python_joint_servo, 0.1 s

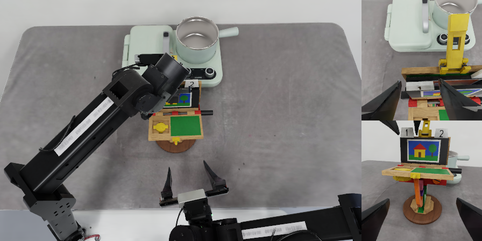R joints 93 74 37 0 77 38, 160 -34 195, 97 20 -16, 20 -98 -1, 90. L joints -47 107 119 -74 -27 -41, 357 48 274, 62 1 -78, 3 -100 0, 48. Camera -12 -12 873, 42 -1 -91, -1 -100 0
right.servo_j([1.628, 1.296, 0.647, -0.003, 1.343, 0.656])
right.gripper.move(0.090)
left.servo_j([-0.823, 1.865, 2.085, -1.287, -0.469, -0.716])
left.gripper.move(0.048)

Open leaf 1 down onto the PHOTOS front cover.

right.gripper.move(0.091)
left.servo_j([-0.824, 1.870, 2.093, -1.278, -0.476, -0.715])
left.gripper.move(0.043)
